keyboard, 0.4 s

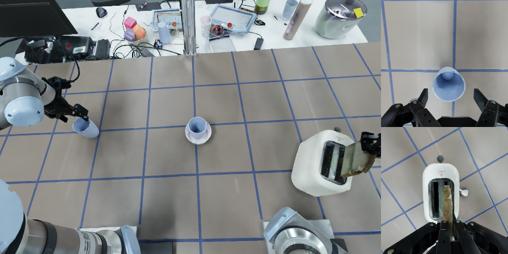R 478 518 138, 5 100 -2, 89 -6 -45, 8. L -520 659 344, 0 100 0, 100 0 4, 88. Camera 799, -5 91 41, 100 5 0

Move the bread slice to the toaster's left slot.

R> a19 f5 w11 L> x1
